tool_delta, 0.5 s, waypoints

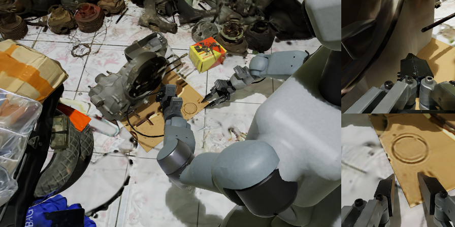R 149 1302 836, -75 61 -24, -35 -6 93, 30. L -43 1227 894, -22 29 93, 96 25 15, 0. Camera 1321, 0 86 52, 100 0 0

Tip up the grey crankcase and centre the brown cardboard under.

R522496450485506513520 L490500429497499495516
